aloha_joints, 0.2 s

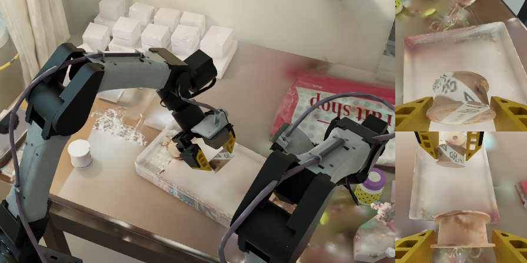R joints -19 88 61 -61 -43 -91, 288 -210 139, 25 63 -73, 95 -32 5, 57. L joints -27 120 88 -51 45 88, 319 -62 87, -24 -67 -70, -90 43 -10, 56. Camera -385 -273 1052, 60 22 -77, 34 -94 0
[-0.470, 2.089, 1.541, -0.897, 0.788, 1.536, 0.59, -0.332, 1.529, 1.070, -1.068, -0.746, -1.580, 0.61]

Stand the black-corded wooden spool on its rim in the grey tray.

[-0.412, 2.106, 1.483, -0.844, 0.970, 1.508, 0.44, -0.237, 1.577, 0.951, -0.877, -0.852, -1.461, 0.44]
